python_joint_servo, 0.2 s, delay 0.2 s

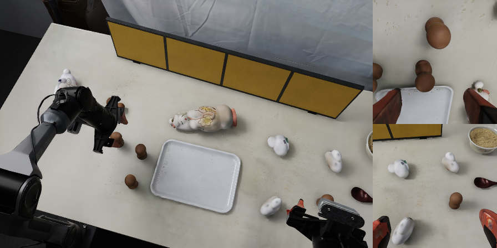R joints -7 35 -31 0 43 0, 203 -320 228, 74 -10 -66, -12 -99 2, 99. L joints -1 92 -61 -20 61 -81, 304 241 136, 11 -26 -96, 99 3 10, 64. Camera -8 -48 985, 42 11 -90, 26 -97 0
right.servo_j([-0.122, 0.609, -0.539, 0.005, 0.753, -0.008])
right.gripper.move(0.099)
left.servo_j([-0.022, 1.612, -1.071, -0.343, 1.057, -1.412])
left.gripper.move(0.064)

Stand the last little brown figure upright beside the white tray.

right.gripper.move(0.100)
left.servo_j([-0.208, 1.872, -1.377, 0.210, 1.113, -1.631])
left.gripper.move(0.056)
